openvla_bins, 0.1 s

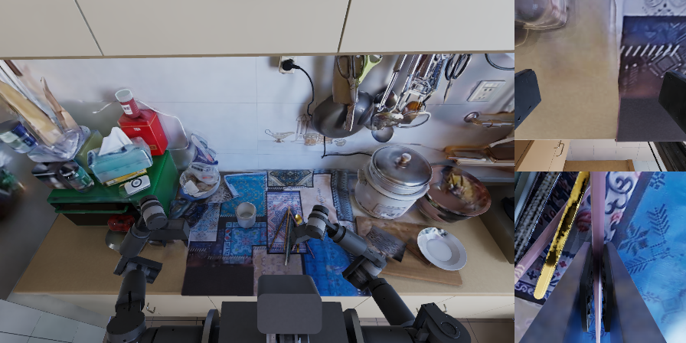R 215 309 1096, -2 56 83, 93 -30 23, 5. L -342 300 1012, 3 66 75, 100 -1 -3, 86. Camera 1062, -2 -64 -77

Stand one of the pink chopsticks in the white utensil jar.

128 125 124 131 128 128 0 128 128 128 128 128 128 255
